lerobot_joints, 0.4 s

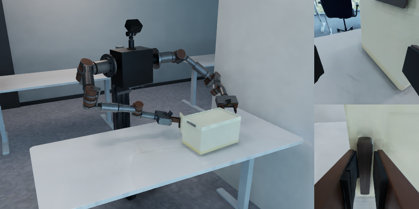R joints -28 58 6 -88 0 6 68, 656 -30 115, 43 87 -23, 90 -44 1, 13. L joints -116 -45 138 -96 -5 17 -48, 819 307 148, 76 -54 -34, -58 -81 0, 72. Torso joints 494. Base. Camera 1970 -1218 869, -74 58 -34, 61 79 0
{"right_j1.pos": -27.9, "right_j2.pos": 58.2, "right_j3.pos": 5.9, "right_j4.pos": -88.2, "right_j5.pos": 0.2, "right_j6.pos": 6.0, "right_j7.pos": 67.6, "right_grip.pos": 19, "left_j1.pos": -115.6, "left_j2.pos": -44.5, "left_j3.pos": 137.8, "left_j4.pos": -95.9, "left_j5.pos": -5.1, "left_j6.pos": 17.3, "left_j7.pos": -48.5, "left_grip.pos": 100, "t1.pos": 494.3, "forward.pos": 0.0, "left.pos": 0.0, "turn_left.pos": 0.0}

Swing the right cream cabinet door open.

{"right_j1.pos": -21.3, "right_j2.pos": 56.8, "right_j3.pos": -1.6, "right_j4.pos": -79.7, "right_j5.pos": -1.2, "right_j6.pos": -14.2, "right_j7.pos": 72.1, "right_grip.pos": 0, "left_j1.pos": -115.6, "left_j2.pos": -44.5, "left_j3.pos": 137.8, "left_j4.pos": -95.9, "left_j5.pos": -5.1, "left_j6.pos": 17.3, "left_j7.pos": -48.5, "left_grip.pos": 100, "t1.pos": 494.3, "forward.pos": 0.0, "left.pos": -0.1, "turn_left.pos": 0.0}
